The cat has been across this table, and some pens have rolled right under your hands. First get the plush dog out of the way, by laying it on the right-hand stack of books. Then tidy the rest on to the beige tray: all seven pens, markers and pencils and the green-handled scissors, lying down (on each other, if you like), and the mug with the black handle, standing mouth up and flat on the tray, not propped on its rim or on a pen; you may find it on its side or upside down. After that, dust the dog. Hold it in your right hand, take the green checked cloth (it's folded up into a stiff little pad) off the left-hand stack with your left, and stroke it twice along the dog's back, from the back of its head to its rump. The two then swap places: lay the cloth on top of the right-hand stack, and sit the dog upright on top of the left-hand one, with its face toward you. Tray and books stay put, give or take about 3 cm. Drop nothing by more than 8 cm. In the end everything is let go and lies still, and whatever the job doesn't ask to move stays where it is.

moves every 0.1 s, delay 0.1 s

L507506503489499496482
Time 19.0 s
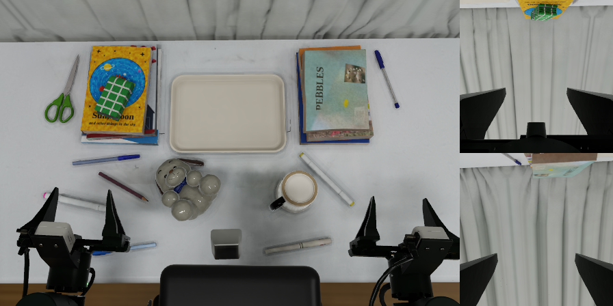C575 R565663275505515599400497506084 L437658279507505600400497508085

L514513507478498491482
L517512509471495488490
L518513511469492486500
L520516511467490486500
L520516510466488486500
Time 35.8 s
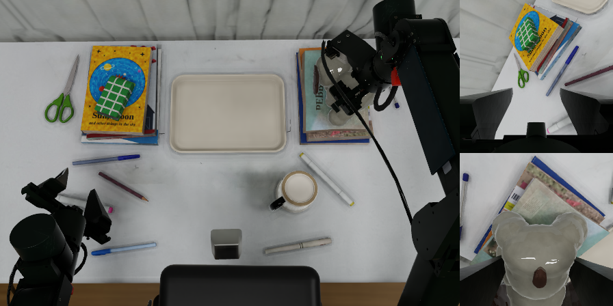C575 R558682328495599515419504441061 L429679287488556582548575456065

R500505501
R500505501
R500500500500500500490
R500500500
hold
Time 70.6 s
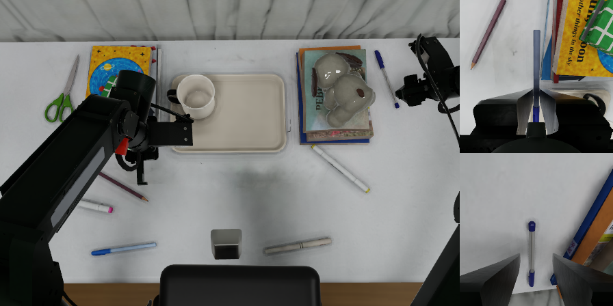C575 R590701336470592525406476475034 L456694309501599512498489599009

L559508510502501500492
L549514509
L541518508502500500492
L525523506
L515526505
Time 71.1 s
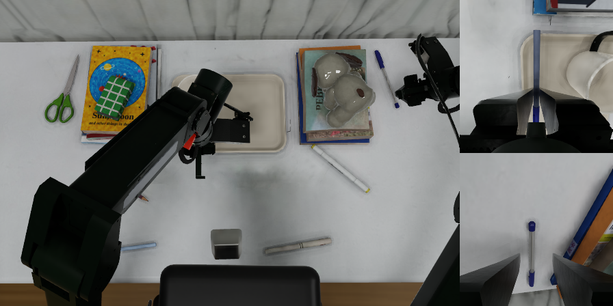C575 R590701336470592525406476475034 L481701313500599513502487599009

L506521504
L503517503
L502509502501499500514
L502504501500500500513
L501501500500500500509
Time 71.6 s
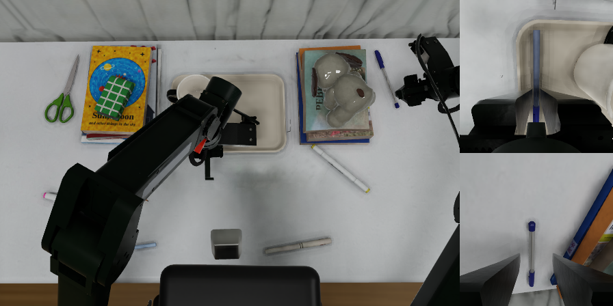C575 R590701336470592525406476475034 L483708314500599513502487599015

hold
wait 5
R499503500
R498506501
R498507501
R498507502
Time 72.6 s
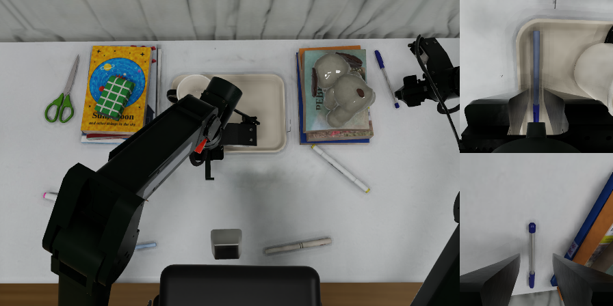C575 R590702336470592525406476475034 L483708314500599513502487599020

R497507503
R496507502
R496507502
R497507503
R497507503
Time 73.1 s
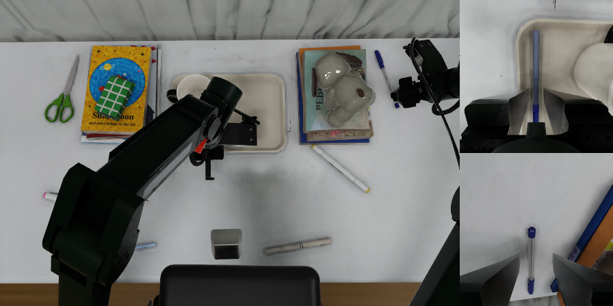C575 R589705337470592525406476474034 L483708314500599514502486599020

R497507502
R497507503
R497508502
R497508502
R497508502
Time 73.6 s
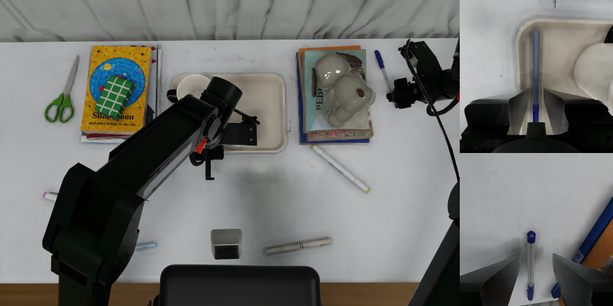C575 R587708338470592525406476474034 L483708314500599514502486599020

R498507502
R498508502
R497509503
R500500500
R500500500500500500500
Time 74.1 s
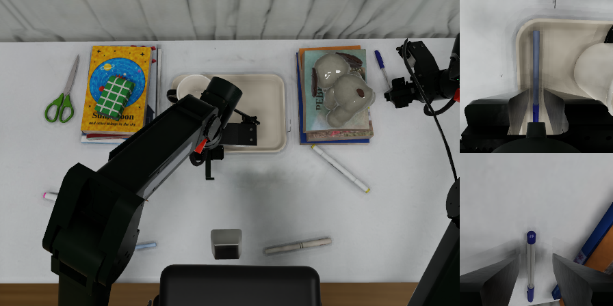C575 R587709339470592526406476474034 L483708314500599514502486599020

hold
hold
R500501498499500500466
R499501496498500499466
R499501497498500499481
R500500498499500499493
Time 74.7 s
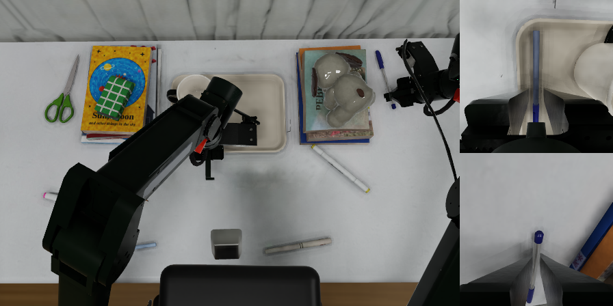C575 R587709339469592525406476474007 L483708314500599514502486599020

R500500498499500499494
R500500498499500499494
R500500498
R500500498
R500501498
R500500498
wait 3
R501484497 L499486498
R502468495 L498472497
R490452496501495499494 L481473488498506500511
R479444497503489497494 L465482481497512501511
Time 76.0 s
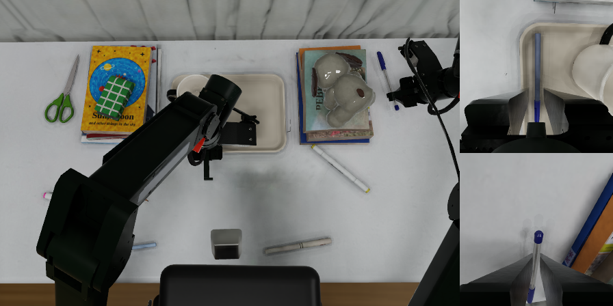C575 R586703336470593522406476474007 L482703312500599513502487599022

R465443494503483496494 L449495474495516503506
R459443492503480496494 L445499473495519503500
R456444490503479496494 L447500473495521501500
R455447489503479496494 L449500475495521500500
R447459487503479497494 L454500477496519500500
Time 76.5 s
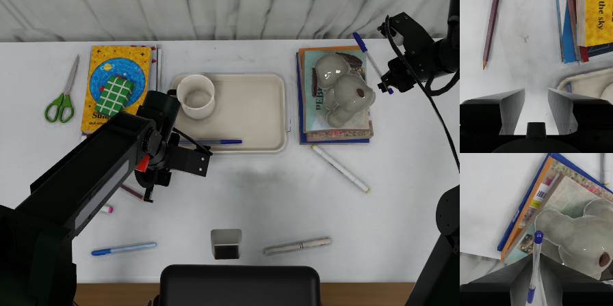C575 R569676333470594518416484448007 L458702299500600504525496597030

R441470485503479497494 L458500478496518500500
R436483485503479497494 L466500483497515500500
R434492485503480498494 L472500486497513500500
R434497486504480498494 L481499489498510499500
R434498488505481498494 L487498491498508499500
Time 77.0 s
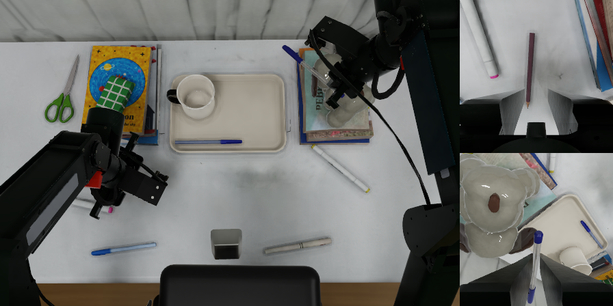C575 R540666325470595510439489422007 L441703290500600498545502589030

R433498489505480499494 L494498495499505499500
R433500488505480500494 L498498497
R444521490504478500494 L500498498
R454540493505476500494 L500498498
R475554499505478500494 L499497498
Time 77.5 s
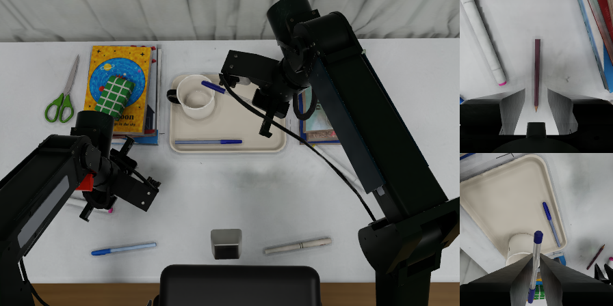C575 R509671316469595504470494405007 L438703289500600497550502587030

R491556504505481501494 L499497498
R497547507505484502494 L500498498
R497539507504487503494 L500498498
R496526505503491503494 L500498498
R495518503502493503494 L500498498
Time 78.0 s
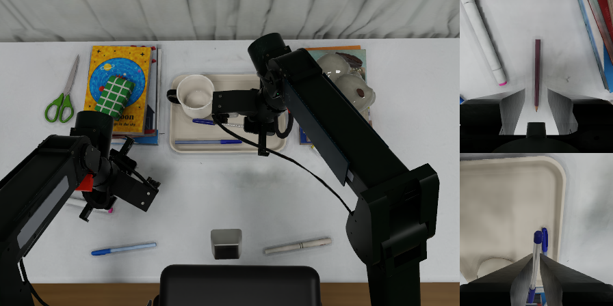C575 R507695316471596499496498400007 L438703289500600497550502587030

R496507503502496503494 L500498498
R496502502501498503494 L500498498
R497500502500500503494 L500498498
R497499502500500503494 L500498498
R497499502
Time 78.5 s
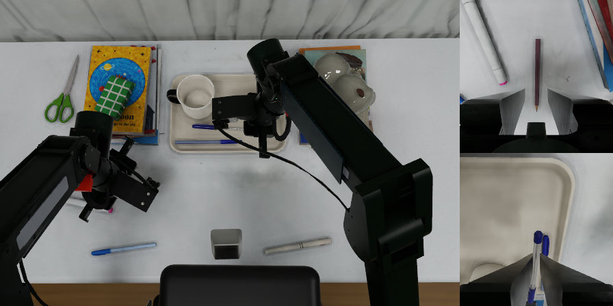C575 R507698316470595499500499400007 L438703289501600497550502587030

R497499502
R497499502
R497499502
R497500502
R496499502
R496499502
R497500501
R496499502
R496499502
R497499502
R497499502
R496499502
R496499502
R497499502
R497499502
R496499502
R496499502
R496499502
R497499502
R497499502
R498499502
R498499502
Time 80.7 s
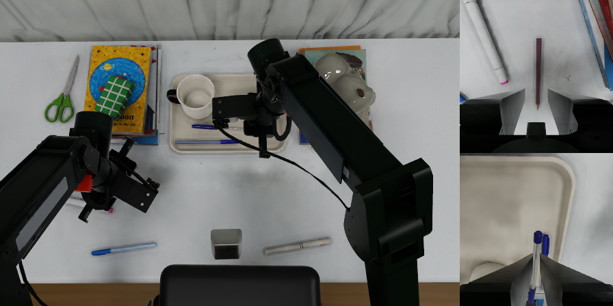C575 R506698316469595499500499400007 L438702289501600497550502586030

R498499501
R497513500501500498494
R497527499501499494494
R498529499501499494494
R499522500
R500509503501501500514
R500504503501501500513
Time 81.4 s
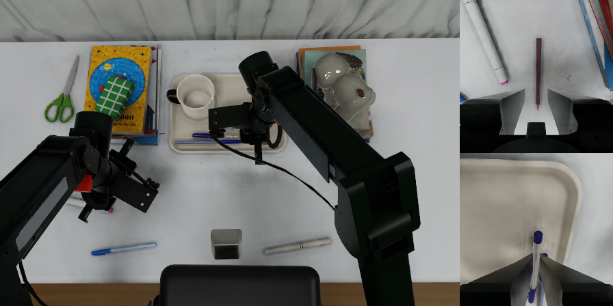C575 R506707315475597499502500400008 L438702289501600497550502586030

R501501502500501500509
R501501501
R501502501
hold
hold
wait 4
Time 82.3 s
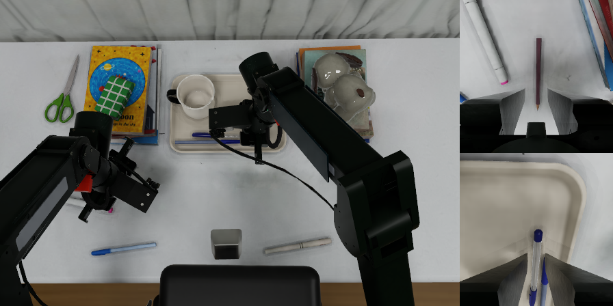C575 R506708316475597499502500400018 L438702289501600497550502586030

hold
R502484500 L500512501
R505470498 L500523501
R517471479501508496518 L500524502
R528480463501516491518 L500518503
R544493468502522487509 L500510503501500501470
R555498480504526486500 L500504502501500501470
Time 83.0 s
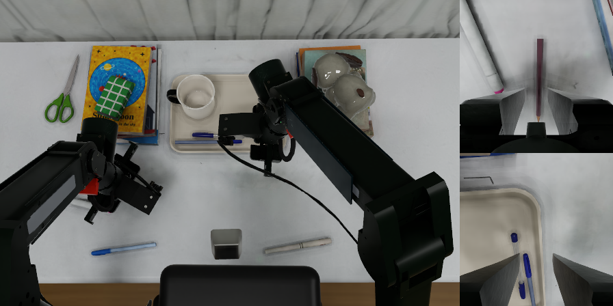C575 R514699306482598502489500401035 L438710288501600496550503586023

R565499492506527486500 L500501502501500501484
R567498498507527487500 L499501501500500501494
R560499496507523489500 L499501501500500501494
R555501492507520490500 L499501501500500501494
R541502488507516493500
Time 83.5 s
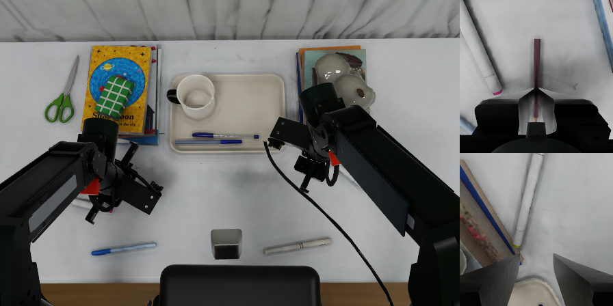C575 R543700301506599512452514413035 L439711289501600497550503586007

R532503486507513494500
R520502489506509496500
R514500493504507497500
R507498497503504498500
R503498500
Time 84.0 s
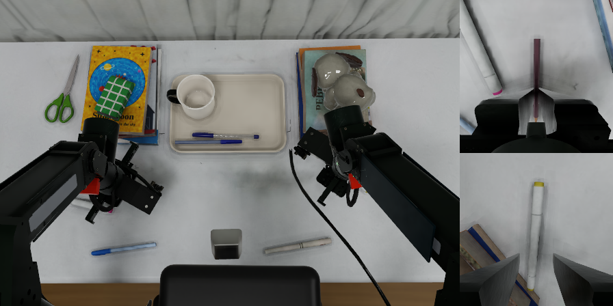C575 R555701295516597517440523423035 L438711289500600496550503586007

R501498501
R500498500
R500498500
R500498500
R501498500
R501498500
R501498500
R501498500
R501498500
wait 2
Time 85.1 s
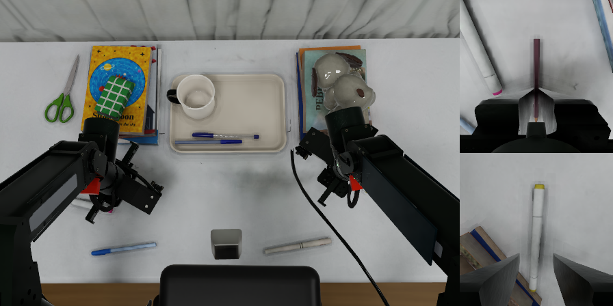C575 R556701295517597518439524424035 L438711289500600496551503586006

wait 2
R501511503
R503523506
R503525506
R503519505
R501509504501499500464
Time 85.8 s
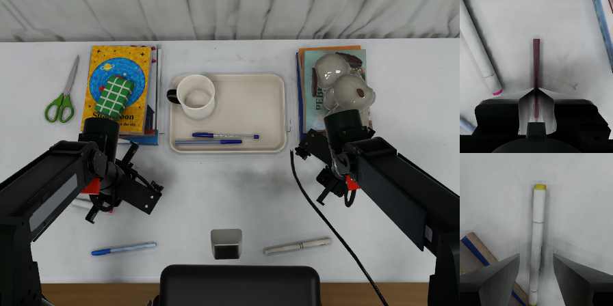C575 R557708296517597518439525425035 L438711289500600496551503586006

R500504501500499500464
R500502500499500500479
R500501499499500500489
R500501499499499500489
R500501499499499500489
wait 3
R501488494 L499487495
R503475489 L499474490
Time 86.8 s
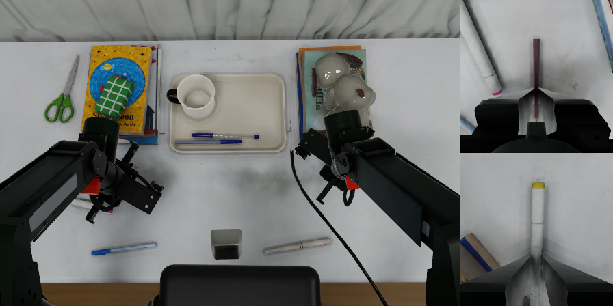C575 R557708297517597519440525424012 L438710289500600497551503586007

R506477471491486498490 L497476466494500503494
R508489454482472496490 L494486444487501506494
R510499438477464497490 L492494430483501508494
R511500435477462499490 L491495430485501508494
R511499435477461501490 L492495435487501507494
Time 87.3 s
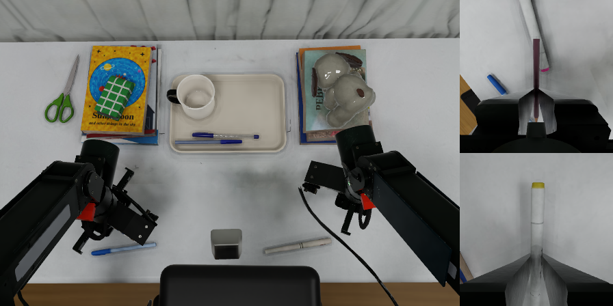C575 R561701279517598504469510405012 L436704269491598484551518584007

R511498434477461503490 L493495441488501506494
R511498434477462505490 L495502454490500504494
R511498435477463507490 L496510464492500503494
R508501445480468508490 L500518483496500502494
R506504454482472508490 L503523497
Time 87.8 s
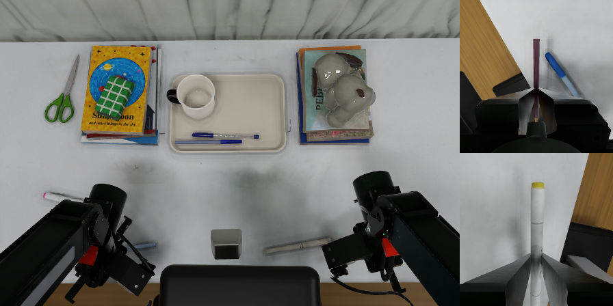C575 R568701250517596480527476407012 L433706246482593469550536578007

R503516471489483506490 L511514514501501499494
R501525484495492503490 L518504523502503498494
R492520506500496502490 L523500530503504497495
R486510521501496502490 L524499529502503496494
R481502529502496502490 L525499527502503496494
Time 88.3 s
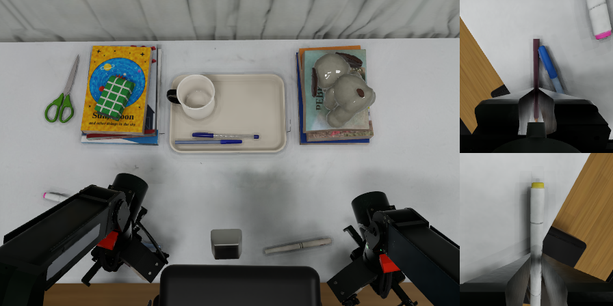C575 R568708243517594472547467418012 L438711255479593471554536576007

R480500528501497502490 L526499525502503496494
R479499528501497502490 L526499523502502496494
R479499527501497502490 L526499523502501495494
R477499527502498503490 L527499523502501495494
R477499525502498503490 L528499523502501495494
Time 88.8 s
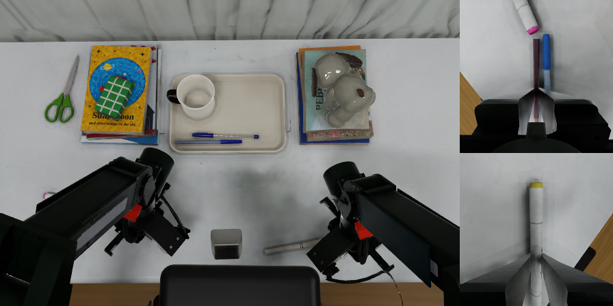C575 R559708258517596477554471421012 L449711269481595476560530574007

R477499524502499503490 L527498521502501495494
R477499524502499503490 L526498520502501495494
R477499524502499503490 L520499515501500496494
R478499522501499503490 L514499509500500497494
R483500515500499502490 L501487494
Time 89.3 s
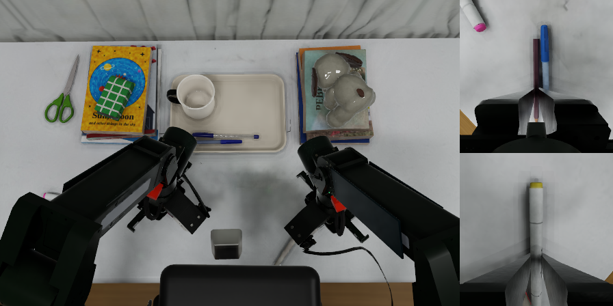C575 R548709273514598484558479421012 L459711280484597482563524574007

R487500509500500502490 L491475483
R500488494 L473472482
R510476482 L460476485497500499494
R528474479 L451484491497501499494
R541480481497500500490 L448489495498502499494
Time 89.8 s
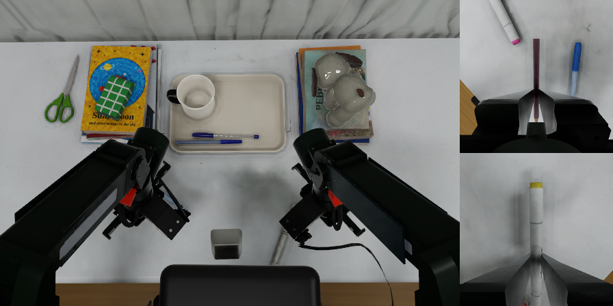C575 R547703274512598487559482421012 L448702276486597482561522576007

R550488487497499499490 L455493498498502499494
R553493491497498499490 L463494498498503500494
R547496494497497500490 L475495498499503499494
R538497494498497500490 L483495497
R525497495498497500490 L493497497
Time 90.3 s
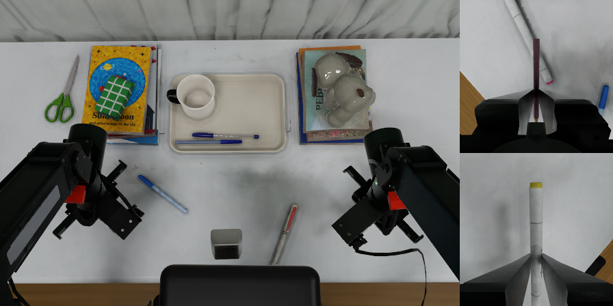C575 R570699271512598485557481420012 L429699276486597482562523575007

R517498496 L498498497
R508499497 L501498498
R503498497 L501497497
R501498498 L501497497
R500499498 L501498497
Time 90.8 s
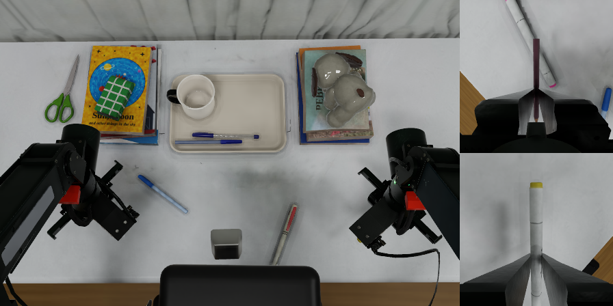C575 R576698271512598484559480422012 L428699276486597482562523575007

R500499498 L501498497
R500499498 L501498497
R500499498 L501498497
R500499498 L501498497
R500499498 L501498497
R500499498 L501498497
R501499498 L501498497
L501499498
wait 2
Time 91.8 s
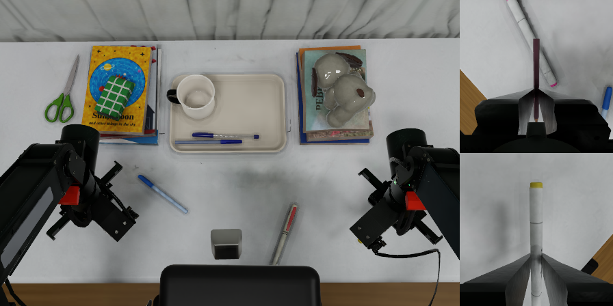C575 R576698270512598484559480422012 L428699275486597482563523574007

R509500500503513499490 L492500500502488501494
R519500500505525498490 L482501501504476502494
R526501501507535497490 L475501503506465503494
R527502502507540497490 L472501505508461503494
R527503502508542497490 L472502506508459503494
R527503503508543497490 L472502507508458502494
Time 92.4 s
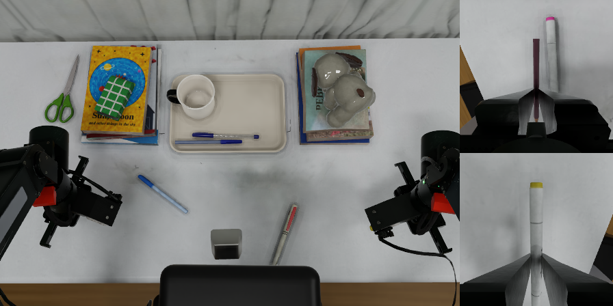C575 R587698269510598486518485403012 L417699275490598483524519595007

R528502505508543498490 L472502507508458502494
R528502505508543498490 L472502508508458502494
R528502505507543499490 L472502508508458501494
R528503505507543499490 L471502508508458501494
R529503505507543499490 L471502508507458501494
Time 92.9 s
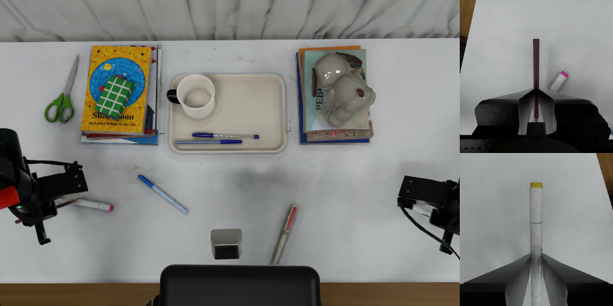C575 R601698269508599490452495413012 L402700275496599488458509590007

R529503505507543500490 L471502509507458500494
R529502506507543500490 L471502508506458500494
R529502506506544500490 L471501508506457500494
R528503506506543501490 L472502508506457499494
R527503505505543502490 L471502508505457499494
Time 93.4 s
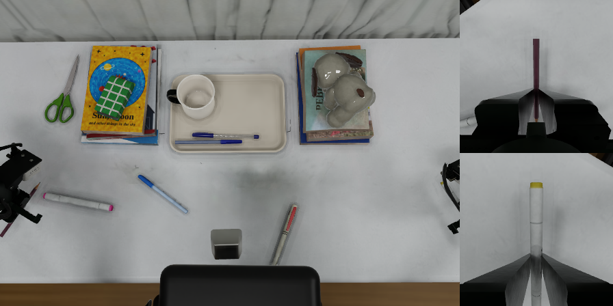C575 R615699270504600494407501463012 L387701276500600494411503545007

R522506505505538502490 L476504507504461499494
R517508504504533502490 L482505506504464499494
R511519505503519501490 L487515506503477499494
R508528506502509500490 L488523507503489500494
R490523507502503499490 L504522507502496500494
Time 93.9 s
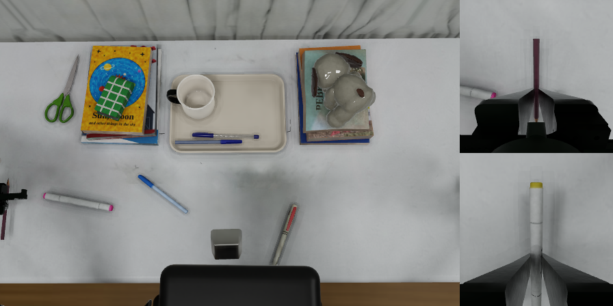C575 R623704271500600496400500509012 L379705276504600498400504497007

R472513508 L518515507
R463504511 L532508507
R461501511 L537502508503499501494
R461501509 L540500508503499501494
R461501509 L540500508503498501494
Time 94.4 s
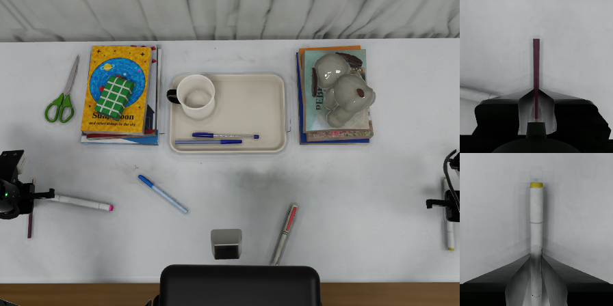C575 R607709272500600496400500509012 L391710277504600498400504496007

R461501509502502499490 L539500509502498501494
R461501509502502499490 L540500508
R461501509502503499490 L540500508502498500494
R461500509502503499490 L541500507502497500494
R460500509502503499490 L541500508503497500494
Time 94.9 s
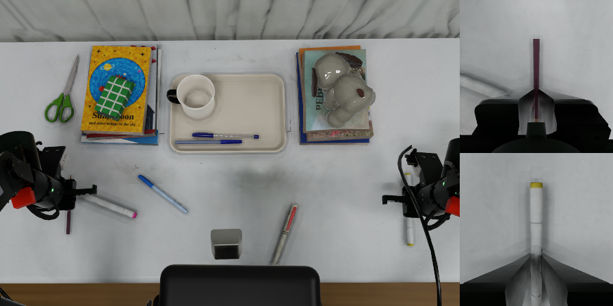C575 R587709275500600496400500508012 L411711279503600498400503497007

R460500509502503499490 L541499508503497500494
R460501509501503499490 L541500508502498500494
R460501509501503499490 L541499509502498500494
R460501508501503499490 L537499508502497500494
R460501508502503499490 L534500508502497500494
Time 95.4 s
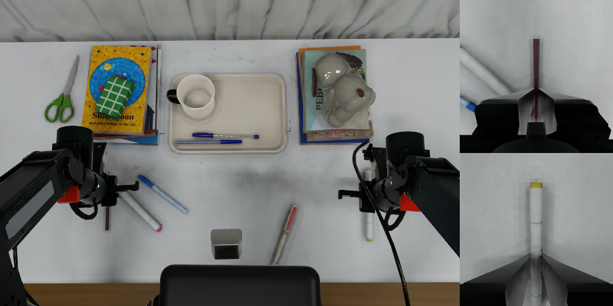C575 R566708277500600496400500508012 L432710281503600498400503497007

R460501509502503499490 L525500508502497500494
R459501510502503499490 L518500507502498500494
R462500510502503499490 L501491506502498501494
R466500508501503499490 L489483504
R476501506501503499490 L483480504
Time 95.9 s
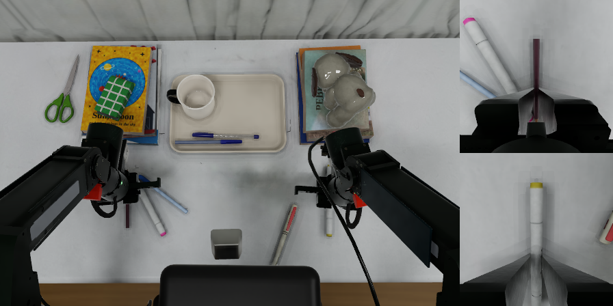C575 R546708280500600497400501508012 L440709282503600498400503495007

R484502505501503499490 L484482503
R500493503 L489486503
R512484502 L491490504
R517481501 L495494504
R516483501 L497497505
